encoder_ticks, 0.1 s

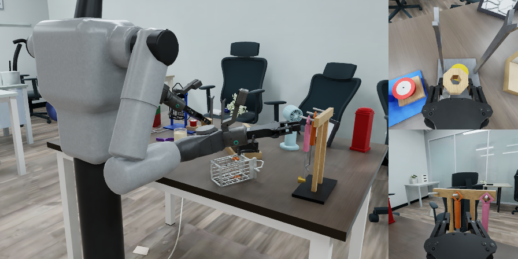R joints -25 4 3 -115 -6 -7 -65, 307 -486 185, 39 -89 22, -91 -41 -2, 32. L joints -73 30 101 -83 -95 8 28, 605 19 70, 74 -39 -56, -45 -89 3, 48. Camera -606 -781 417, 79 56 -26, 58 -81 0
1764,2092,2080,737,1977,1972,1307,32,1217,2388,3194,1103,972,2140,2362,48

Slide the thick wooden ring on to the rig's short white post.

1764,2092,2080,737,1977,1972,1307,32,1214,2411,3197,1074,975,2137,2376,4
